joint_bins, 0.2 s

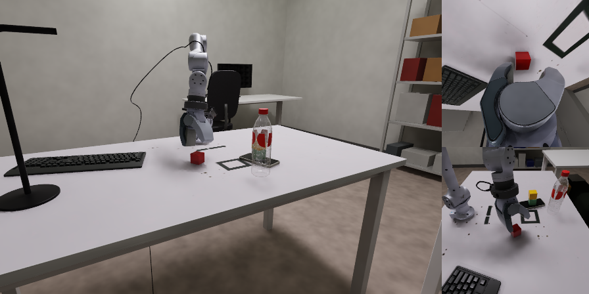R joints -26 96 -59 43 -6 -55, 265 -150 77, 11 -18 -98, 88 48 0, 72. Camera 1114 -517 334, -83 48 -28, 50 87 0

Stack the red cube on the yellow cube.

128 139 152 92 129 121 181
